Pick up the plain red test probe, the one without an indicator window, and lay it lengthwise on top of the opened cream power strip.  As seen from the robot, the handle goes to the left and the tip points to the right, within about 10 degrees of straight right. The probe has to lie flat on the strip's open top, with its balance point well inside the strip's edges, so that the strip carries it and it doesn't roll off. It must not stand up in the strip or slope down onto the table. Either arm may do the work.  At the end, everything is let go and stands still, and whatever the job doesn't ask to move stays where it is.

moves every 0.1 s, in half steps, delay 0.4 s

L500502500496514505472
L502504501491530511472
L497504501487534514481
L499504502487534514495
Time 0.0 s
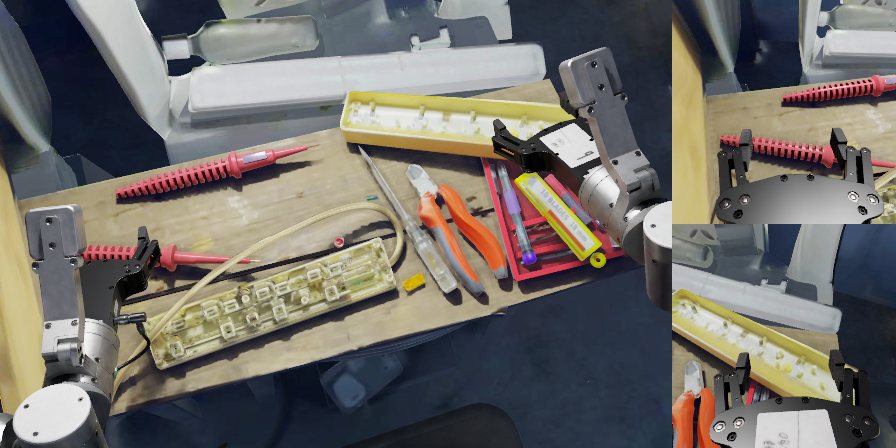C574 R552715344470560575592497539070e607704230 L441715311491560579599498512070e448702186

L498502504487536514500e392426516
L497502503487536514500e395416520
L491504500488534517500
L497504501487534516500
L495504502488536517500
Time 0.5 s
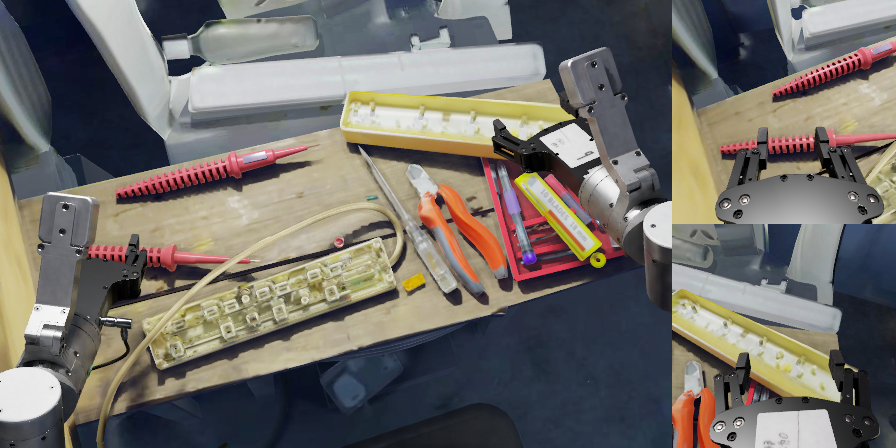C574 R552715344470560575592497539070e607704230 L443717311508568573598507483041e430692188

L491500505491534516500
L490504502488534517500
L494502504488534517500e470446544
L491500507489534515500
L491500505489534515500
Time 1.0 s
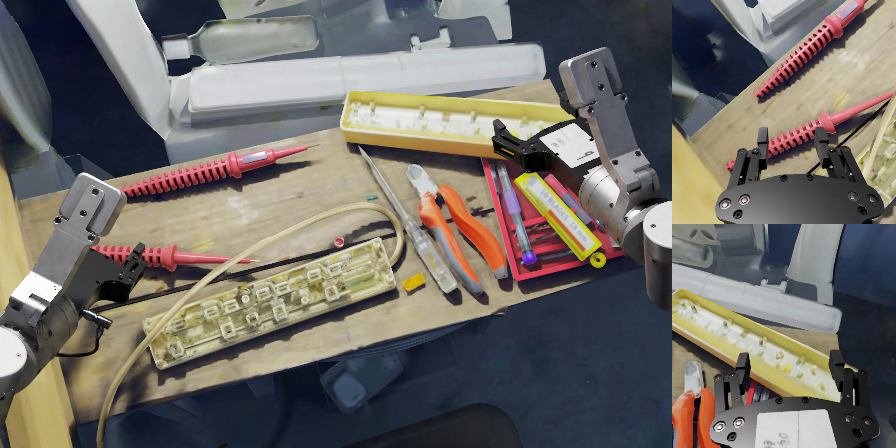C574 R552715344470560575592497539070e607704230 L443718311521577561586515452041e413675195

L493500506489534515500
L495500507489534515500
L497502507489534515500
L498502505490534513500
L498502505488534512500
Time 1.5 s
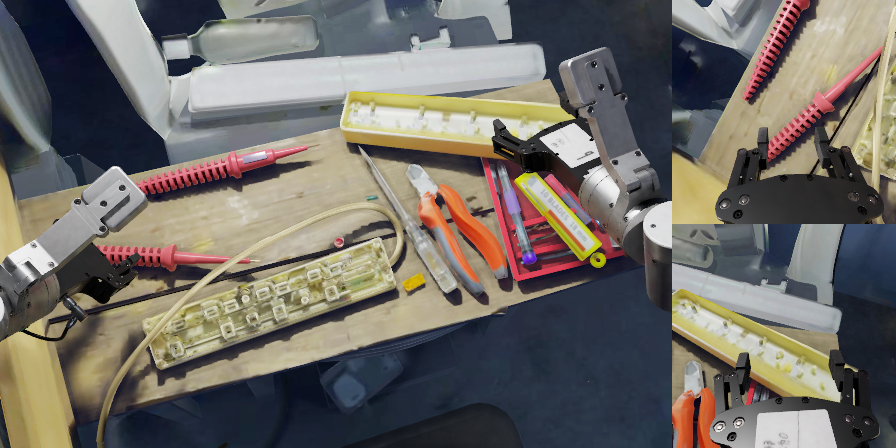C574 R552715344470560575592497539070e607704230 L443719311528585544564517425041e408664205

L498502505487534514500
L499500506489534515500
L499500506490534513500e504460552
L498502505490534513500e504456552
L494500504489534515500
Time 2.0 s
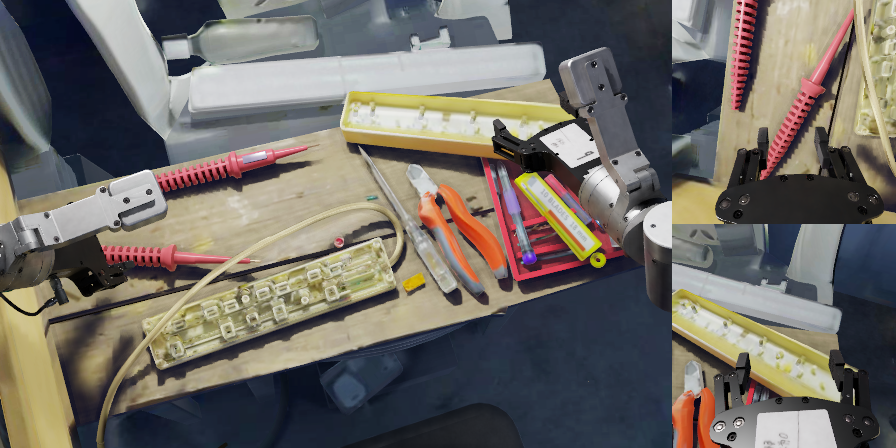C574 R552715344470560575592497539070e607704230 L443721311528593525536514408041e408660216

L497502503487536514500
L498502505487536514500e514434558
L496498505493520510500
L493496506499504506500
hold
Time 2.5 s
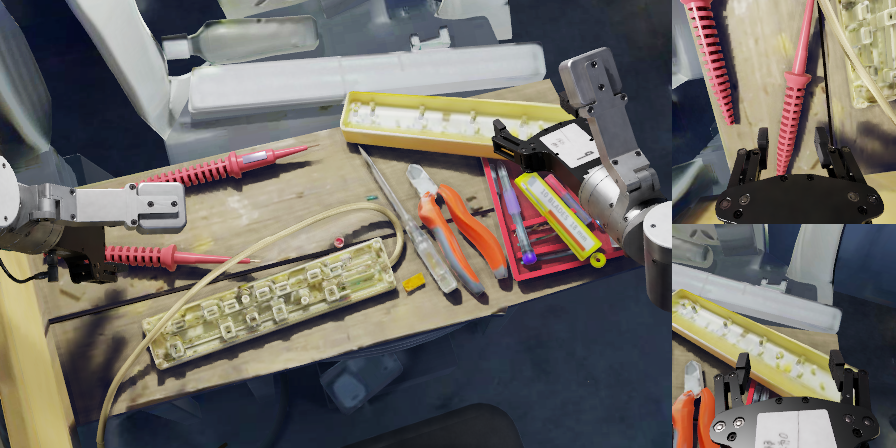C574 R552715344470560575592497539070e607704230 L444722311523597507503506400041e410652228

hold
hold
L501522503
L503542503500502500500
L503540497
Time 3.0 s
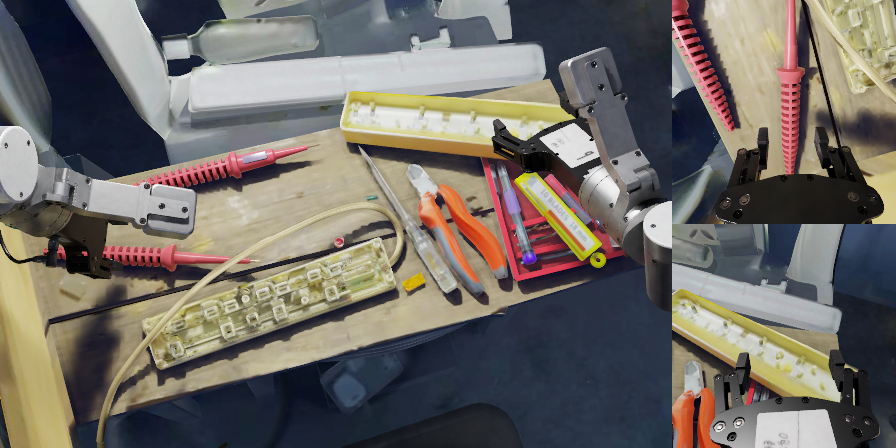C574 R552715344470560575592497539070e607704230 L443722311519598502495503400041e411646234

L501536498e504488511
L497534501e503482512
L496528498
L499522497
L503516499
L503518497
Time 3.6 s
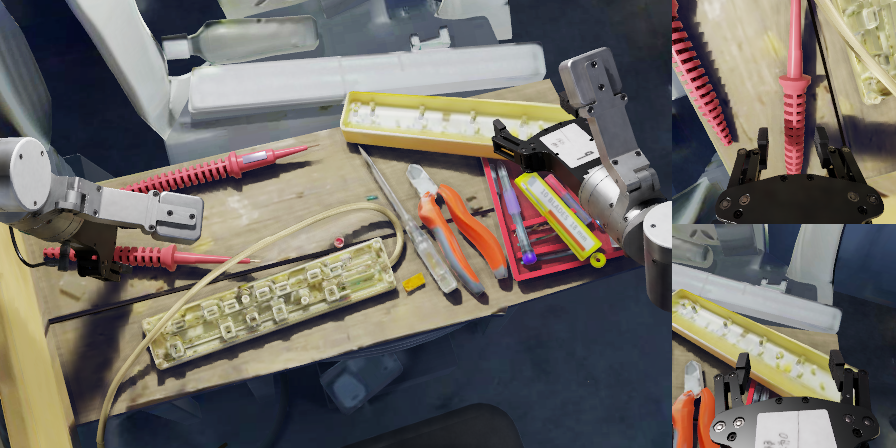C574 R552715344470560575592497539070e607704230 L443730312519598503494504400041e412647235

L503518499e504486511
L501518498e504482511
L496514498
L500512500
L503508499
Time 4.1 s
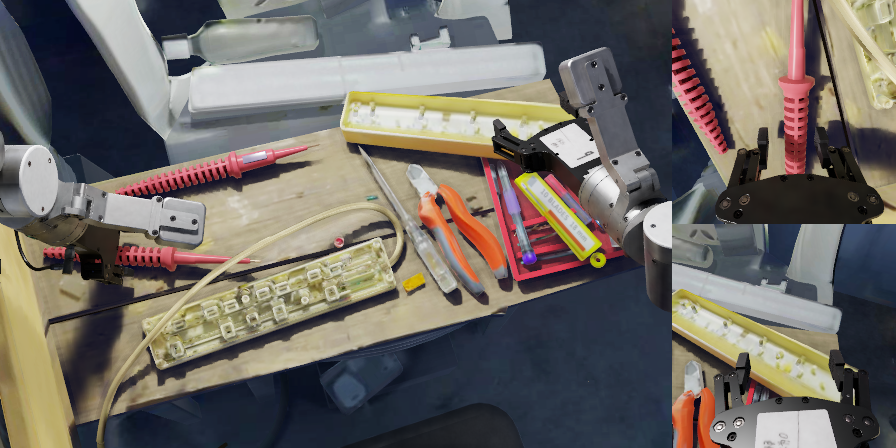C574 R552715344470560575592497539070e607704230 L444735312519598502494504400041e413646236

L501506498
L501504498
L503504499
L503502497
L503502497
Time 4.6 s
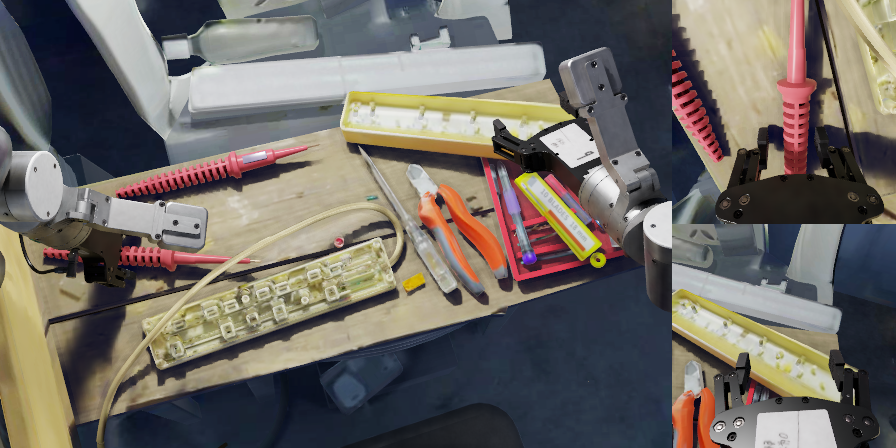C574 R552715344470560575592497539070e607704230 L443737312518598503494504400041e413645238

L503502497
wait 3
L501502498499500497460
L500502500500500500460
L497500501500500500470
L497500501500500500480
L497500501500500500480
L500500500500500500480
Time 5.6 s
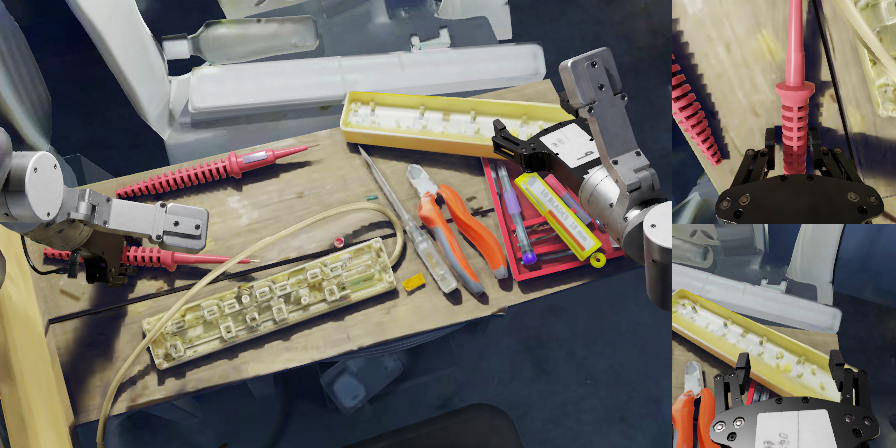C574 R552715344470560575592497539070e607704230 L443737312519598502494503400020e413645238

L499494502500486500490
L499486506500470500490
L506466507502464501490
L513450506502464501490
L531428498503464499490
L543418491503464499490
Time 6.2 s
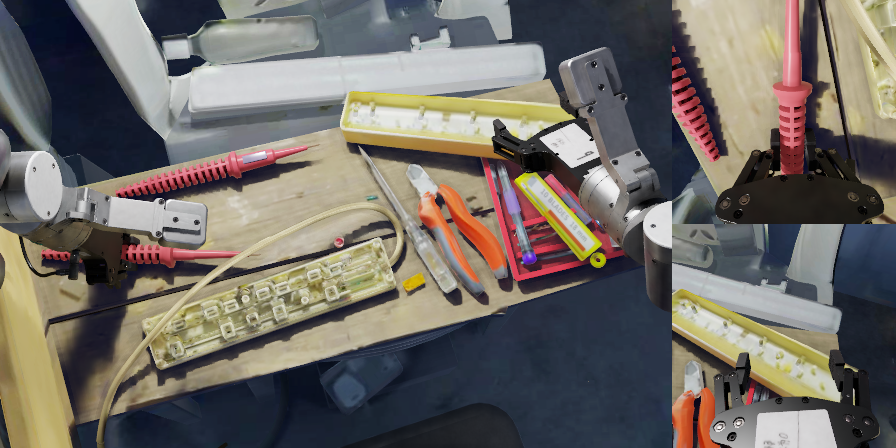C574 R552715344470560575592497539070e607704230 L443736312519598503505503400020e413644237

L530444496504482500490e493470491
L512476503e498480499
L497496503
hold
L499496502
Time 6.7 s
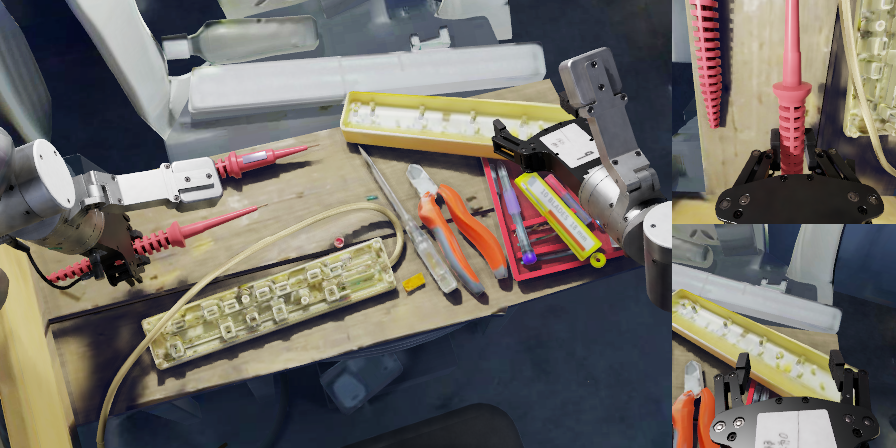C574 R552715344470560575592497539070e607704230 L450723311517598509534503406020e410641233

L499496502
L499496502
L499496502
L498496504
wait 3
L528498490
L555496478
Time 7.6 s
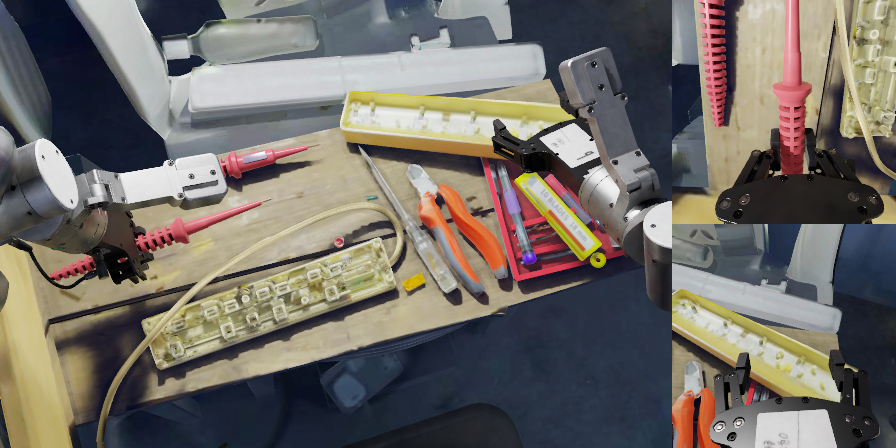C574 R552715344470560575592497539070e607704230 L449722311516598510534504406020e410639233

L566494474
L567498472
L571500472
L568500473
L567502472
L567504472
L567504472
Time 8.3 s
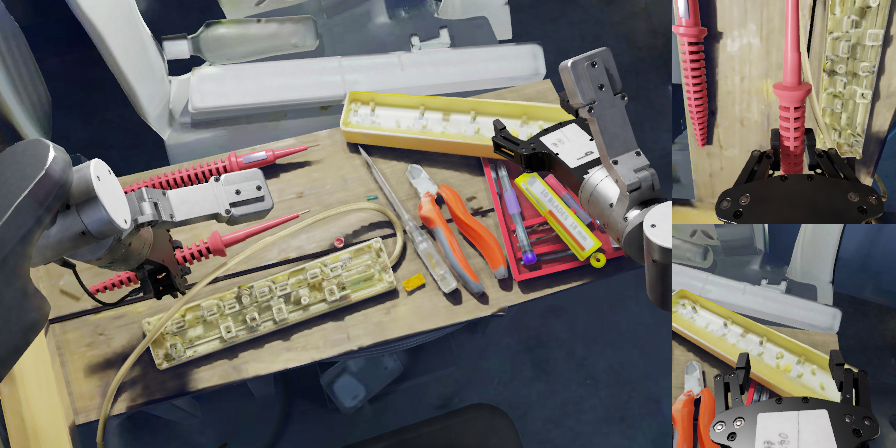C574 R552715344470560575592497539070e607704230 L463722305515598510534504406020e411640234

L547518481
L532530488e510512513
L520532489e509508510
L513526490
L511520494
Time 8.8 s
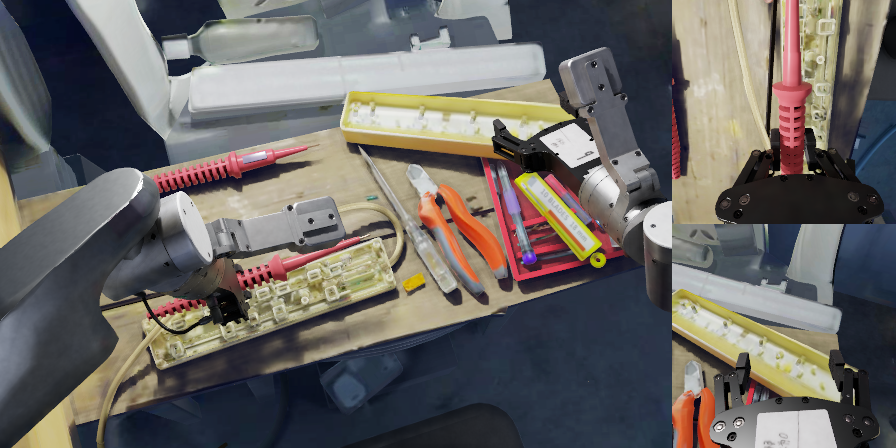C574 R552715344470560575592497539070e607704230 L477723300516598511534505406020e413643237

L510520491
L509514493
L506514496
L503516497e504494506
L501516498e503492508
